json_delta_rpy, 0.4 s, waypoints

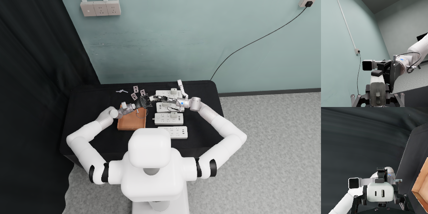R 483 -30 282, 23 97 5, 34 -3 -94, 48. L 479 1 276, 19 -92 33, -90 -30 -32, 27. Camera -197 -34 1317, 51 -2 -86, -5 -100 -1

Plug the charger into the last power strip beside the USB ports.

{"right": {"rotation": {"roll": 0.0, "pitch": 0.0, "yaw": 0.1}, "grip": 0.04}, "left": {"position": {"x": 0.3, "y": 0.2, "z": 0.3}, "grip": 0.63}}
